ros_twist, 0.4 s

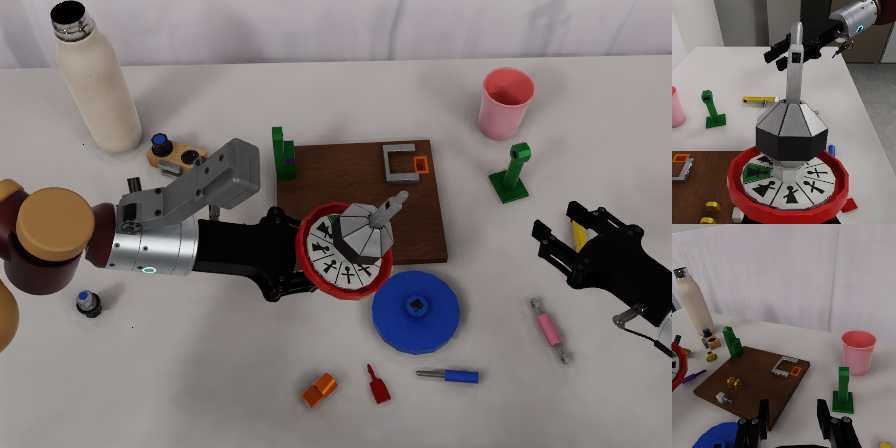R 526 -203 157, 82 52 -24, 50 -86 -15, 43. L 508 29 138, 6 -90 -44, -100 -4 -7, 20. Camera 172 42 774, 51 -3 -86, -6 -100 0

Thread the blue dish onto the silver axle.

right_twist: {linear: {x: -0.048, y: 0.065, z: -0.115}, angular: {x: -0.33, y: 0.09, z: -0.07}}
right_gripper: {position: 0.042}
left_twist: {linear: {x: 0.014, y: 0.052, z: 0.013}, angular: {x: 0.16, y: -0.37, z: -0.19}}
left_gripper: {position: 0.000}
